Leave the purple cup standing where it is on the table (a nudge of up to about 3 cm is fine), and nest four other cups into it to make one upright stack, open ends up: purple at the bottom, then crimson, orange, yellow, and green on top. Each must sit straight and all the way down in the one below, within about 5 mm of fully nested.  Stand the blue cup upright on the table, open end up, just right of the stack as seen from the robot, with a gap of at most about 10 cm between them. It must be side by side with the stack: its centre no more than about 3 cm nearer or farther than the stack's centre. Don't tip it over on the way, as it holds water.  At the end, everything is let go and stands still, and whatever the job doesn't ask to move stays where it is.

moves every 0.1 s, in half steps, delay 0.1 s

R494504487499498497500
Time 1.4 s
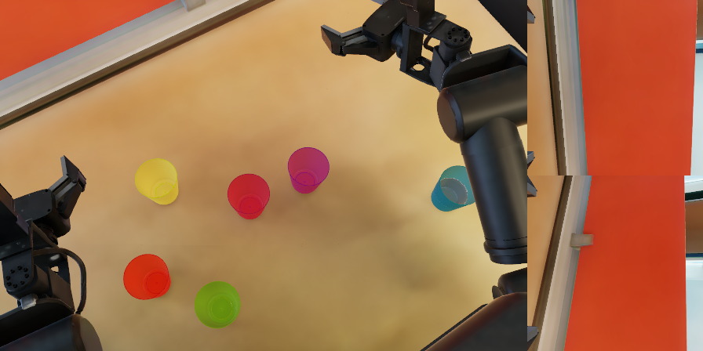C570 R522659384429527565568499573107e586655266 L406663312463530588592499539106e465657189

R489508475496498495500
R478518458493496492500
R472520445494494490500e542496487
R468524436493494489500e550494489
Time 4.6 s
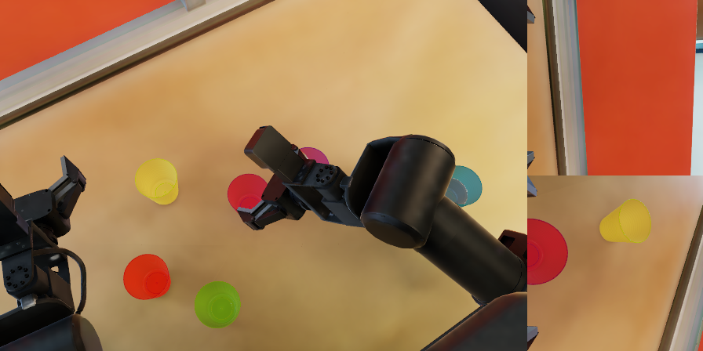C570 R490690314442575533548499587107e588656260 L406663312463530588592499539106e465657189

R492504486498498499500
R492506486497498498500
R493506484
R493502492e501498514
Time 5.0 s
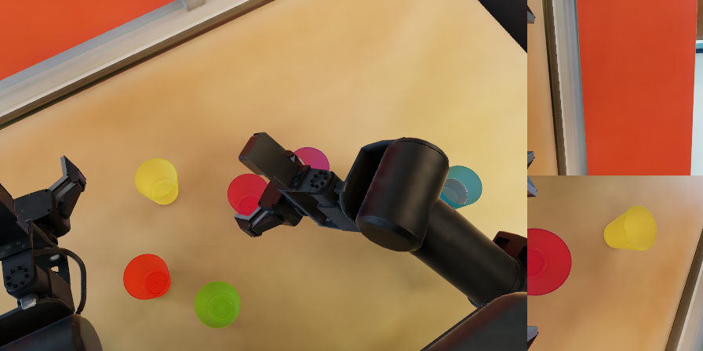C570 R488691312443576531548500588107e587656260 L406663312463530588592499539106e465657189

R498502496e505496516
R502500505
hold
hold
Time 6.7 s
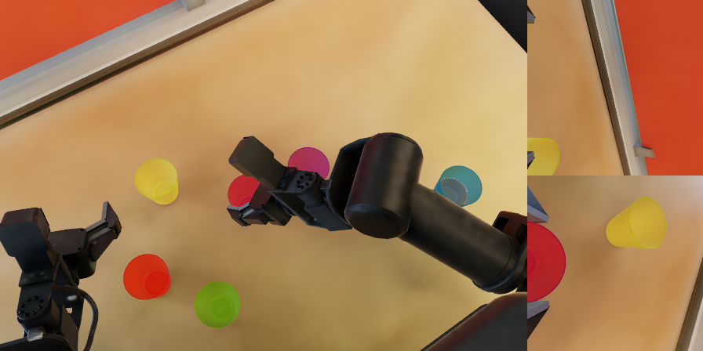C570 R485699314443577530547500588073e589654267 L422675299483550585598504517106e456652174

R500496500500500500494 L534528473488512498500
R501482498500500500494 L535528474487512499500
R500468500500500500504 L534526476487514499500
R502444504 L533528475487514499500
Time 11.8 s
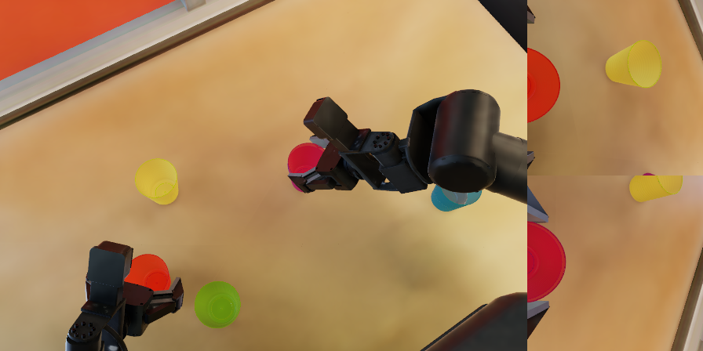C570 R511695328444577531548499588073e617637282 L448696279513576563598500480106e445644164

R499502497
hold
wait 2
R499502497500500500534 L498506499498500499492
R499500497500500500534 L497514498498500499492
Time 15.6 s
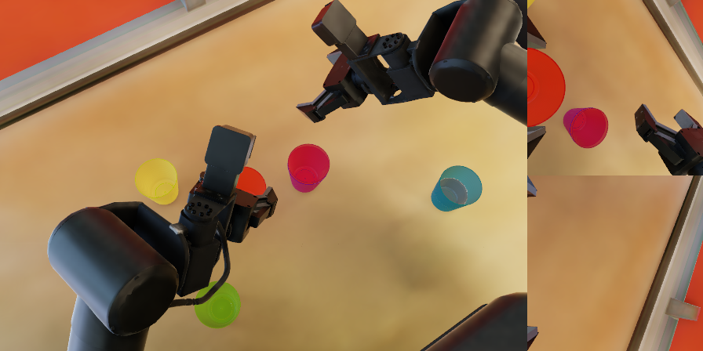C570 R513682359444577530548500588107e610628298 L490670309523576560594499466073e449647214

R503500531 L548500541499506502490
R503498527 L546498533
R501500526e491502504 L546498533502504501490
R501504531e488502505 L553500539502504501490e507478548
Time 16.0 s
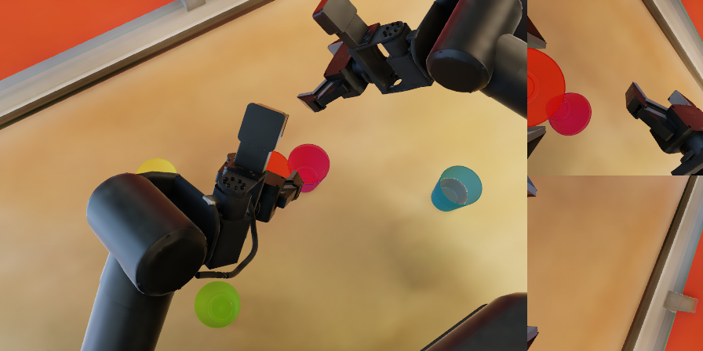C570 R514682364444577530547500588107e609628300 L498670316523577560593500464073e451645223

R500502525 L548498532e496474544
R501500523 L534502529499504502490
R500502521 L536502530
R501502519 L538500526
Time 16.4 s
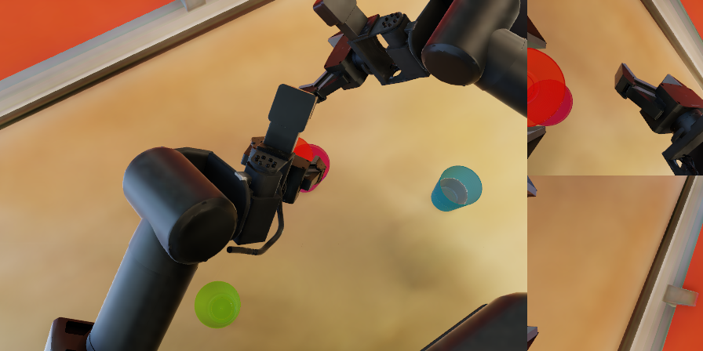C570 R514683368444577530548500588107e607628301 L507670323525577559592500461073e452641230

R500502516 L529500521500504500490e490474529
R500500512 L519500515e477470524
R499500511 L506504515
R500500509 L510504510
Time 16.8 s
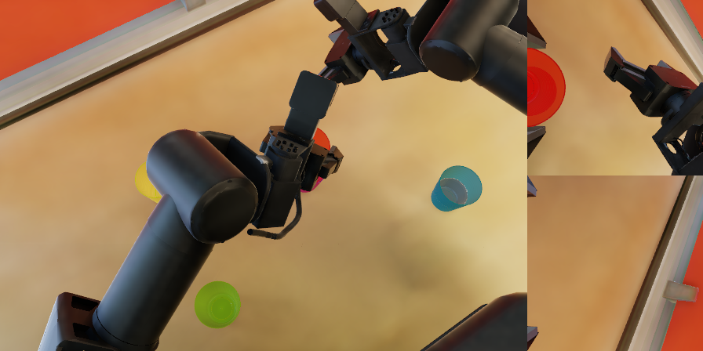C570 R514684371444577530548500588107e606627302 L512671326526577559592500460073e451637235

R500500509 L516502509e487480515
R500500509 L513500510e481474517
R500500509 L503504511
R499502506 L508504509500502500490
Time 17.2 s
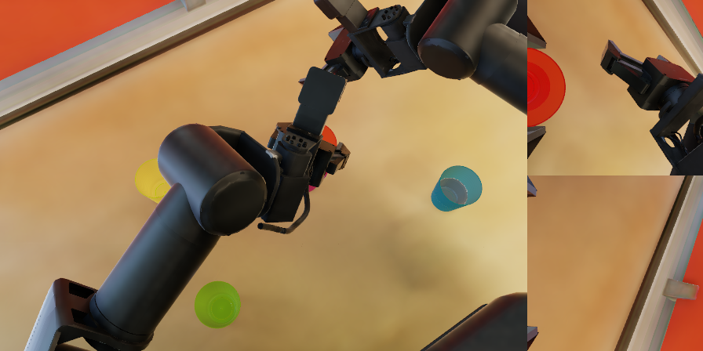C570 R515684372444577530548500588107e606627302 L514671328526577559591500460073e450634237

R499500506 L510500506
R498498503 L502498504e492488507
R498496503 Le490488506
L495500502
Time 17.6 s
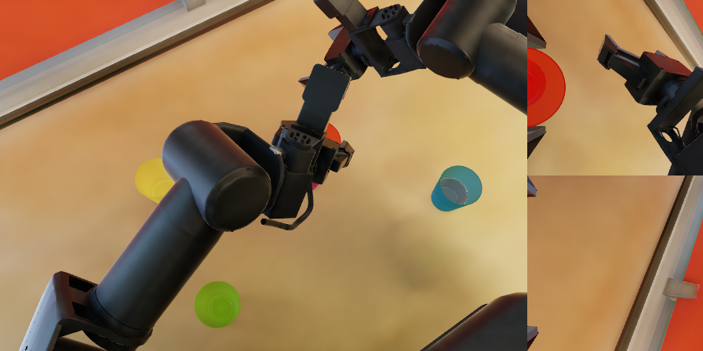C570 R514684372444577530548500588107e605627302 L516671328527577558591499458073e450633239

L497500501
hold
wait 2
L498522503
L495544504
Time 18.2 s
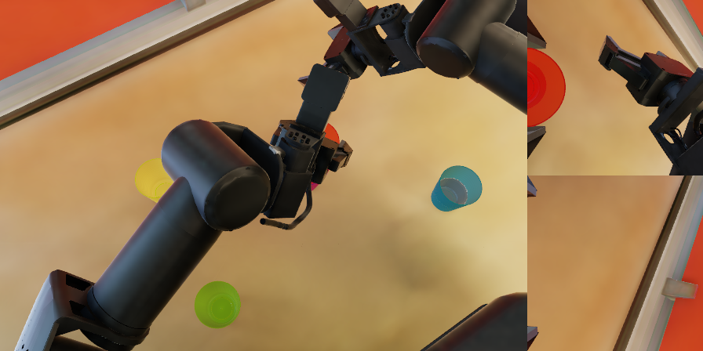C570 R514684372444577531548500588107e605627302 L515672329527576559591500459073e449633238

L497562498
L500562496
L503546495
L502536497
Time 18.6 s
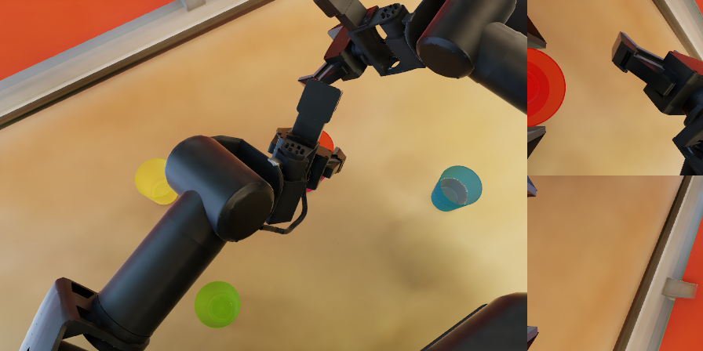C570 R514684372444577531548500588107e605627302 L515683329527577559591500459073e449634237

L502532497e494496499
L500532496e493496501
L498526499
L500518500
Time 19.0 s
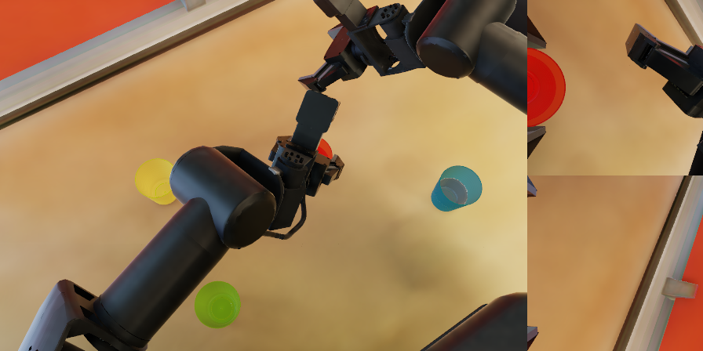C570 R514684372444577531548500588107e605627302 L515688329527577559591500459073e449634236

L501514498
L502514497
L502516497
L502518497
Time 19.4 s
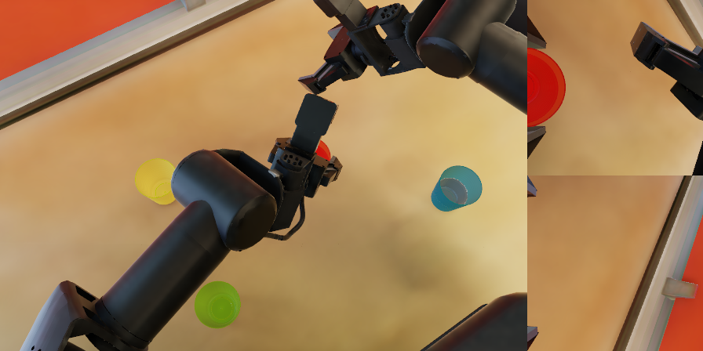C570 R514684372444577531548500588107e605627302 L515691329527577559591500459073e449635236

L502516497
L504510498e495494504
L504504498e495492504
hold
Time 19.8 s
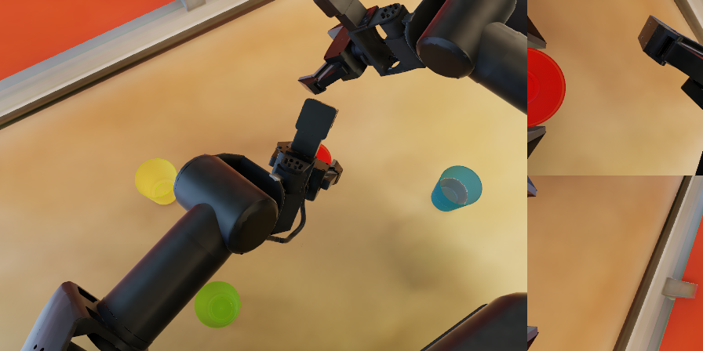C570 R514684372444577531548500588107e605627302 L515693329527577558591499459073e449635236

hold
hold
hold
L500500500502500501534
L500498500502500501534
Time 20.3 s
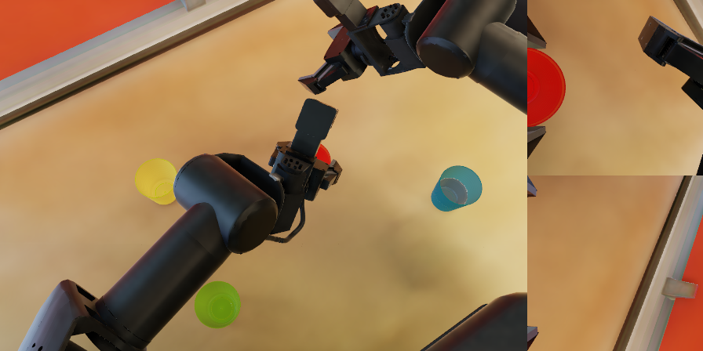C570 R514684372444577531548500588107e605627302 L515693329526577559591500459080e448634236

R491502492 L501494498500500500526
R479504484 L501492498500500500508
R462504469 L498482499
R451506461 L496474495
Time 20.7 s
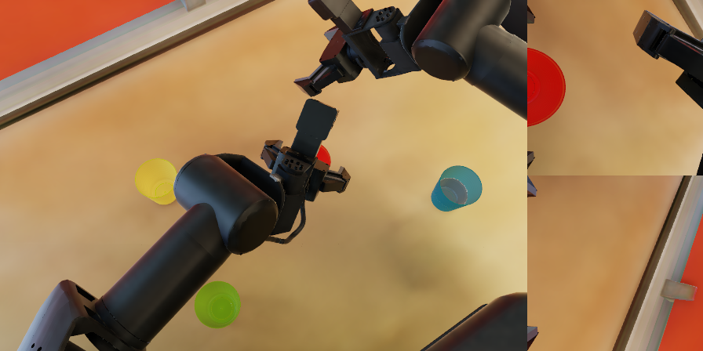C570 R511684370444577532548499588107e603629302 L515692328526577558591500459107e447634235

R443508454 L486468480
R441508450 L478470467500502500500e461490480
R460506466 L483482474e469490485
R460506466499496502500 L478488469
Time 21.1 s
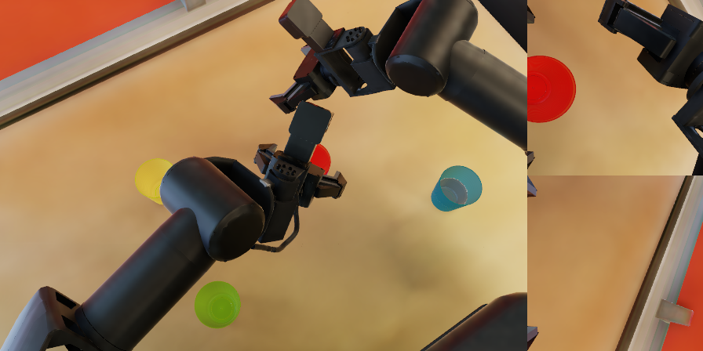C570 R500686362444577531548500588107e597633301 L511686324527577558591500458107e442633232

R453506462 L473492450502502501500
R459506463 L477498459
R458504465 L478498458500502500500
R452506463 L472498448
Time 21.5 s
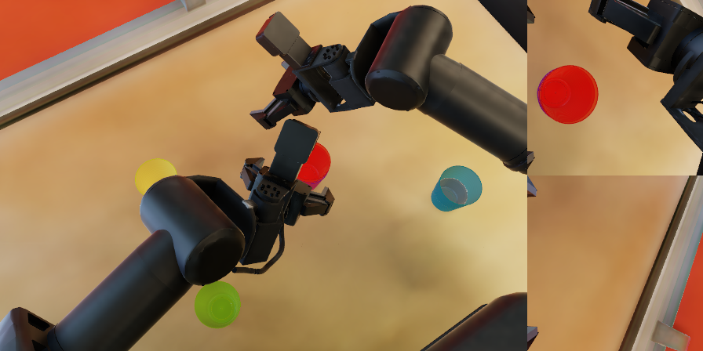C570 R492687356444577531548499588107e592637299 L507685315527577558590501457107e436632226

R457502466 L474502460
R459502467 L479502460501502498500
R452504463 L473502450
R458504465 L477506459
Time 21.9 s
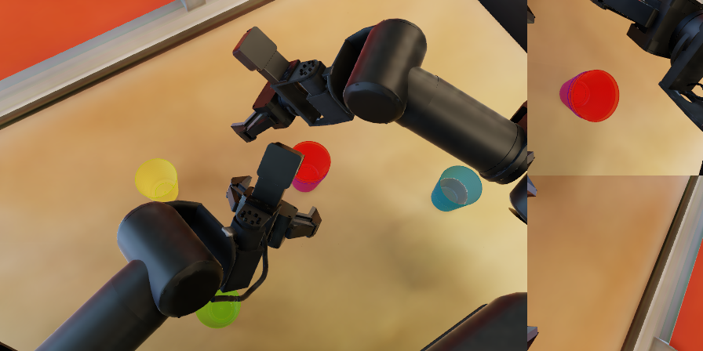C570 R482688349443576531547499588107e585640297 L500685306527576559590501457107e429631217

R460506468500496500500 L482508455498504499500
R452508466 L475508447
R459506467e464516482 L476510457
R460506468e463516479 L481508457
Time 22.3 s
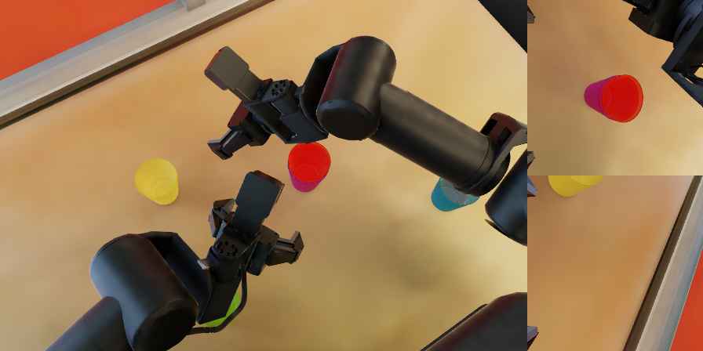C570 R474689342443576530545499589107e578642294 L495687298528577558590500456107e424630208

R453508462 L474510448
R462508465 L478512458499502502500e488496452
R461510467 L482512455e488496452
R453512464 L476508449501502498500
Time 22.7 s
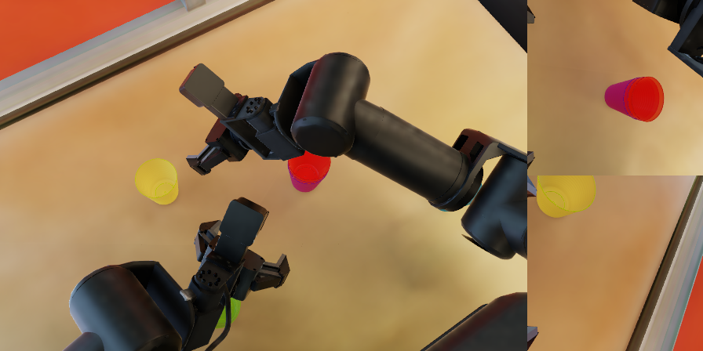C570 R466690337443576531546499589107e570644291 L490689289529577558589501454107e420627199

R458508465 L478510458
R460508468499498502500e475496500 L481512457
R456510468e470494499 L477514450498504499500
R460508468 L479514456
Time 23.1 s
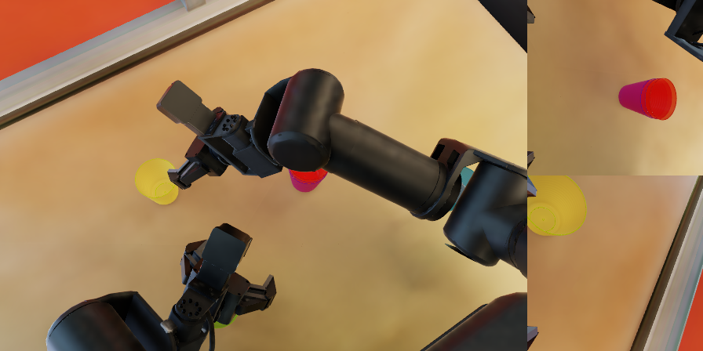C570 R457692330443576530546499589107e564645289 L484691280529577557588501453107e417624189

R466508474 L484510463
R469508478 L485510466
R468508475500498500500 L486514464
R476506482e485490510 L491510472
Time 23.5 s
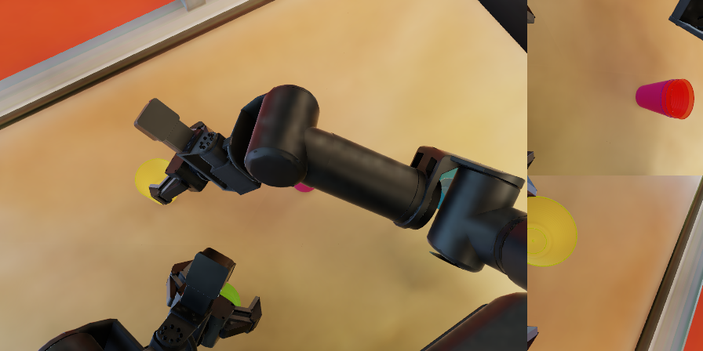C570 R450694324442576529545499589107e559644288 L480693274529577557588501453107e415620183

R484504488e493488517 L496506479
R490504494 L495504484
R490504494 L497504485501502498500
R487504490 L495506484
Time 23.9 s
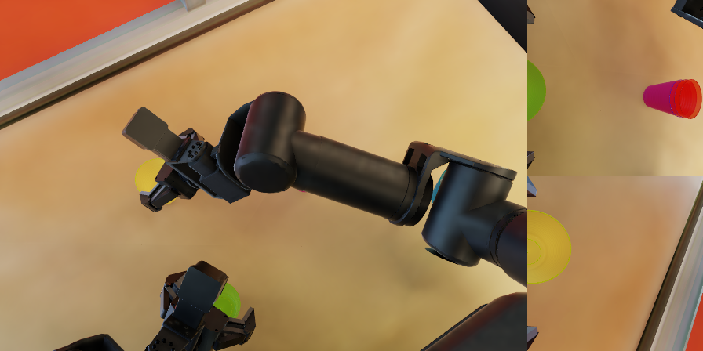C570 R447695322442576529545499589107e557643289 L478694271530577557588501453107e415618179

R489504491 L495506484
R489504491e495488513 L497506485
R489502491e496486519 L498504487
L500502491
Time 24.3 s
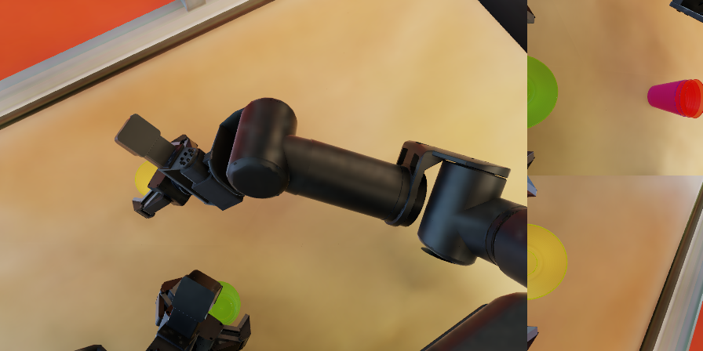C570 R444695320442576529545500589107e556642289 L477695268530577557588501453107e414616177

L503500495
L505500498
L504500498
hold
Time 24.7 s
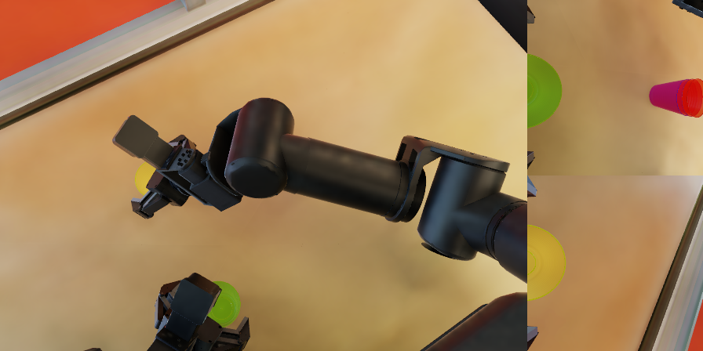C570 R444695320442576529545499590107e555641290 L477695268530577557588500453107e414616176

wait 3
R499510502498498499492
R495518504498498499492
R496516502500500500484
R497510498500500500484
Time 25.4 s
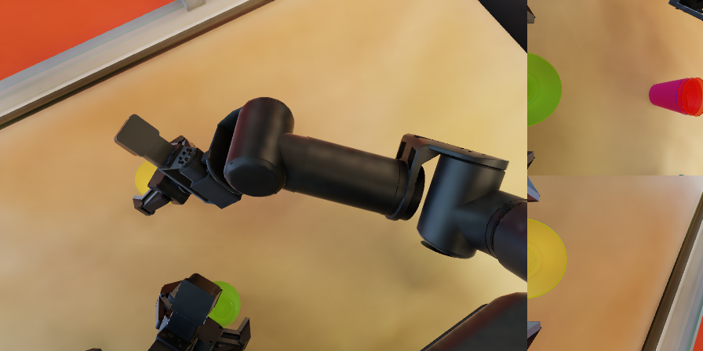C570 R444698321442576529544500590097e555641291 L477695268530577557588500452107e414616176

R498506496500498500484e500492512
R499504497500498500484e502492513
R501500503503500499484
R500500500500500500484
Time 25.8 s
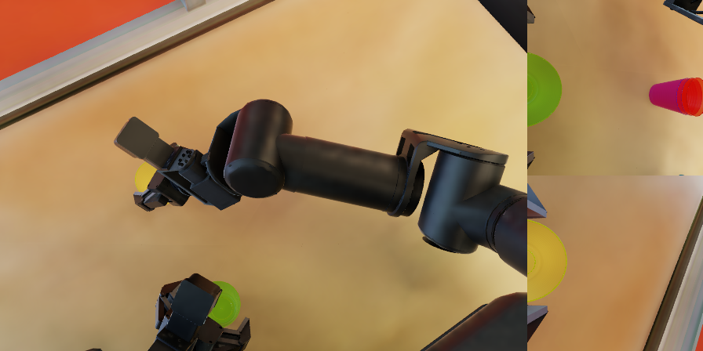C570 R444699321442576529544499590075e555640292 L477695268530577557588500452107e414616176

R499498497500500500484
R501496498500500500484
R499480497500500500492
R500464500500500500492
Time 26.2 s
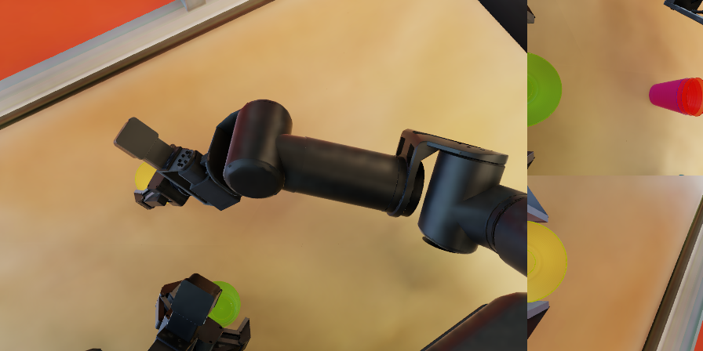C570 R444698320443577528544499590074e556640293 L477695268530577557588500452107e414616176

R504438505499502502492e509484526
R509418508e511480529
R525416512
R536422509
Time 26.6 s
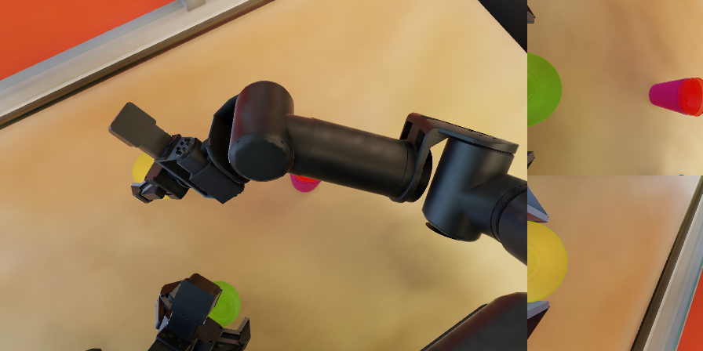C570 R447684320443577528544500590074e558638296 L477695268530577557588500452107e414616176

R552436513
R561448509502502501490
R568462511
R569470509
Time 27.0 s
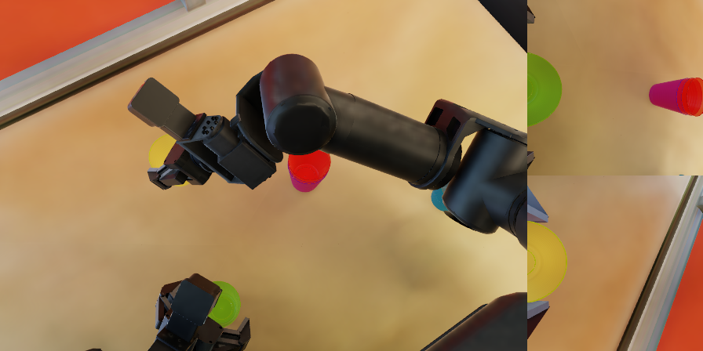C570 R458673322443577529545500589074e567638299 L477695268530577557588500452107e414616176

R549482507500502500490e546494512
R551486508e549492511
R562484508
R552488509
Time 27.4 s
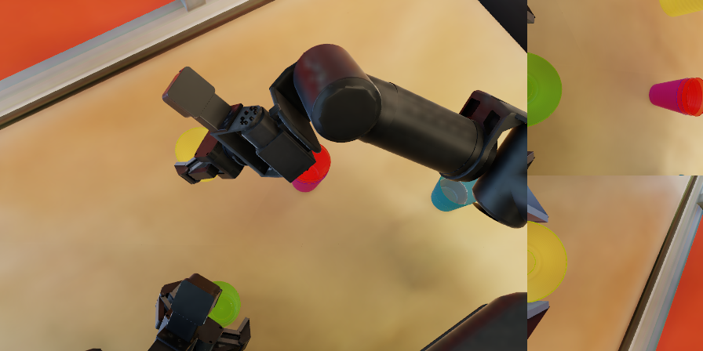C570 R470669323443577529545500589074e577638300 L477695268530577557588500452107e414616176

R551492508500504500490
R563492506
R552496509e556486506
R552496506e557484505
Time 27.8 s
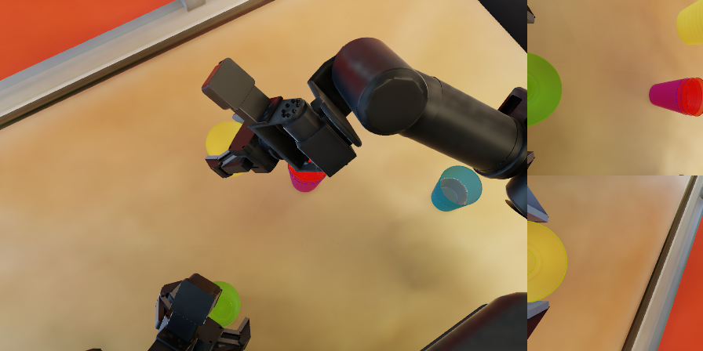C570 R481668325443577530547500588074e588636300 L477695268530577557588500452107e414616176

R563496503
R553498507
R554500506
R563500503500502500490
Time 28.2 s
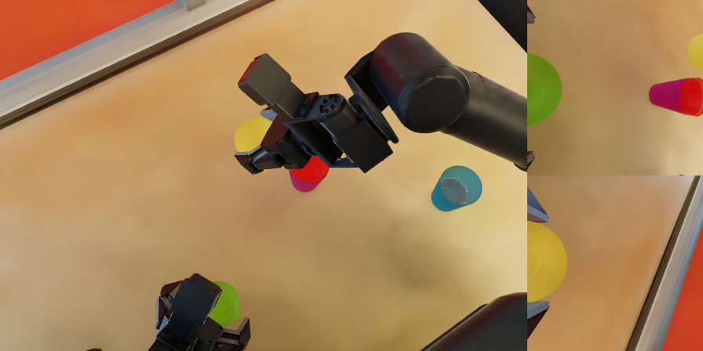C570 R492667326443577529546500589074e599633300 L477695268530577557588500452107e414616176

R553500507
R544502504
R542502503
R543502506
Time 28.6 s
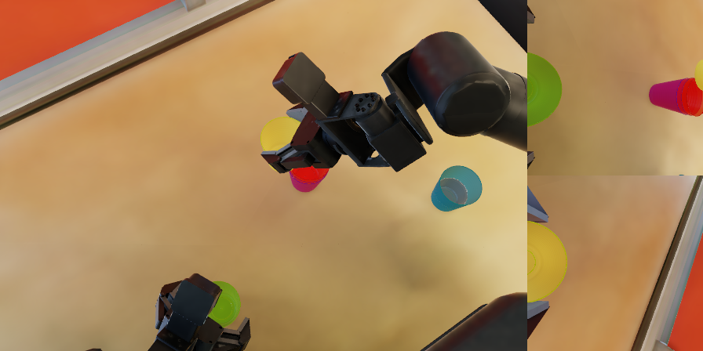C570 R502667327443577530547500588074e609629298 L477695268530577557588500452107e414616176

R533502503
R524502502
R518502501
R515502502
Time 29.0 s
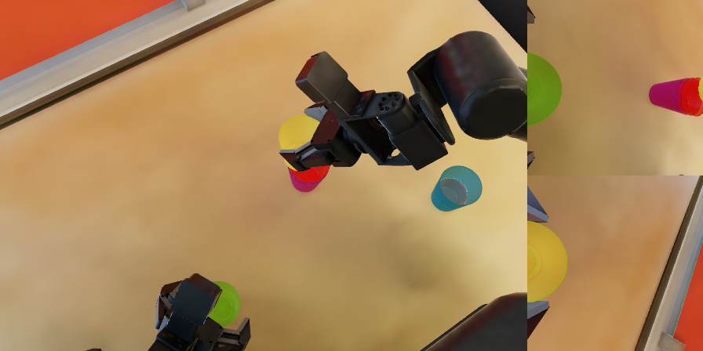C570 R507668327444577530547500588074e616626296 L477695268530577557588500452107e414616176

R515502502
R515502502
R515502502
R515502502
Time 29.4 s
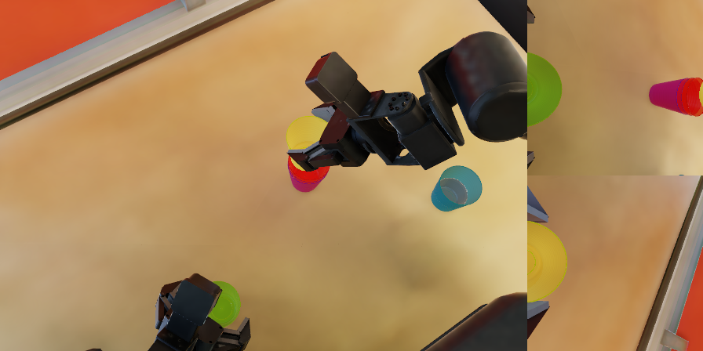C570 R510669328444577530547500588074e619624296 L477695268530577557588500452107e414616176

R509500500
hold
hold
hold
